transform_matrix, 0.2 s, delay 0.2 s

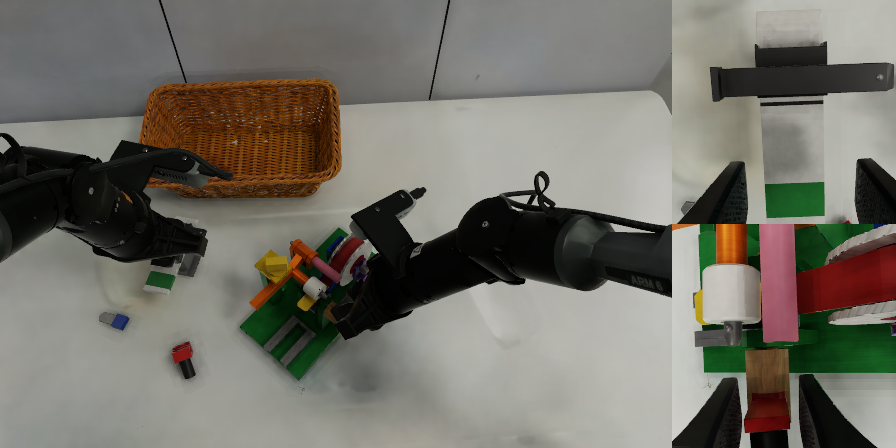R 243 -22 89, 10 58 -81, 64 -66 -40, 24. L 330 206 113, 25 -8 -96, -28 -96 0, 45. Camera -1 15 684, 52 -4 -85, -9 -100 0
right matrix: 0.761 0.641 0.099 0.243 0.477 -0.657 0.584 -0.022 0.439 -0.397 -0.806 0.089; gripper: 0.024
left matrix: 0.926 -0.281 0.251 0.330 -0.270 -0.960 -0.076 0.206 0.262 0.003 -0.965 0.113; gripper: 0.045

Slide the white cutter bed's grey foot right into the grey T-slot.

right matrix: 0.755 0.646 0.110 0.246 0.472 -0.653 0.593 -0.021 0.455 -0.396 -0.798 0.093
left matrix: 0.927 -0.278 0.253 0.338 -0.268 -0.961 -0.073 0.205 0.263 0.000 -0.965 0.085; gripper: 0.046
